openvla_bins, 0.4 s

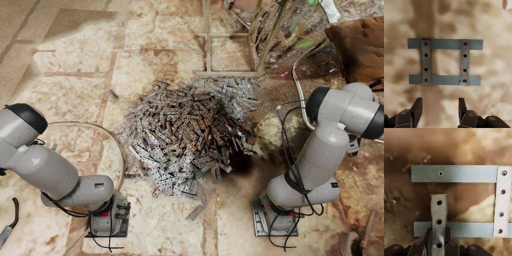R 740 123 1242, 0 44 90, -50 77 -38, 20. L -833 111 1150, 1 44 90, 10 -89 44, 50. Camera 1214, -1 -44 -90

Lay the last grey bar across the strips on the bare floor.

152 146 132 129 127 127 0 128 128 128 128 128 128 142
